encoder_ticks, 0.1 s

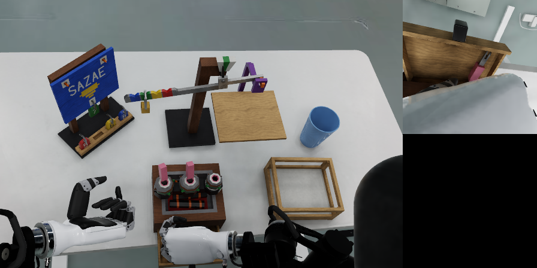R joints 23 4 30 94 143 2 36, 250 125 -8, 26 15 -96, -27 96 8, 41, tips -45 118 185, -46 178 203, -49 123 148, -68 130 137, -88 137 128. L joints 22 85 -73 -112 -101 19 37, 309 263 161, 95 -18 -23, -30 -66 -69, 27, tips 36 111 189, 39 175 200, 43 125 148, 65 130 140, 85 134 133. Camera 21 201 850, 50 -15 -86, -7 -99 13
2308,2091,2393,3121,3672,2070,2459,41,-45,118,185,-46,178,203,-49,123,148,-68,130,137,-88,137,128,2298,3016,1220,774,900,2261,2467,27,36,111,189,39,175,200,43,125,148,65,130,140,85,134,133

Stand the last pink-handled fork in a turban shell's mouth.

2313,2092,2380,3098,3677,2063,2436,46,-45,118,185,-46,177,203,-49,123,148,-68,130,137,-88,137,128,2298,3016,1220,774,900,2261,2467,26,36,111,189,39,176,200,43,125,148,65,130,140,85,134,133
